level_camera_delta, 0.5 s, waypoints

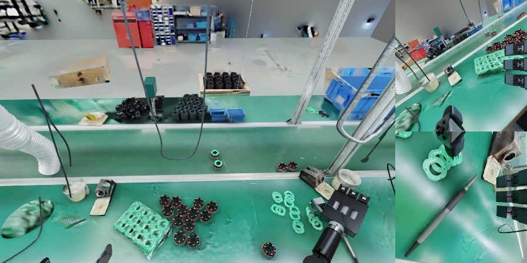R 534 752 372, 17 98 8, -98 17 -10, 97, tips -110 -48 141, -145 -155 136, -122 -178 135, -95 -196 128. L -408 675 176, -30 35 89, 95 3 31, 114, tips -111 41 144, -161 174 130, -136 197 130, -109 215 122. Base. Camera 816, 0 66 75, 100 0 0

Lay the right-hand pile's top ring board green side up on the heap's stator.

R501508498500500500499t500500500i500501500m500500500r500501500 L500500500t500500500i500500500m500500500 B500500500
